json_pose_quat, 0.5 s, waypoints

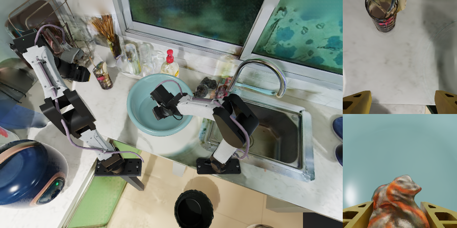R 264 33 68, 41 26 -87, 54 -84 0, 42. L 320 374 261, 37 -19 -91, -26 -96 10, 61. Camera -190 -3 849, 49 -1 -87, -1 -100 1
{"right": {"position": [0.264, 0.033, 0.068], "rotation": [0.068, -0.929, -0.272, -0.241], "gripper": 0.042}, "left": {"position": [0.320, 0.374, 0.261], "rotation": [0.075, 0.970, -0.118, 0.199], "gripper": 0.061}}

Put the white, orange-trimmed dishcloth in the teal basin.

{"right": {"position": [0.263, 0.033, 0.067], "rotation": [0.068, -0.929, -0.273, -0.241], "gripper": 0.074}}
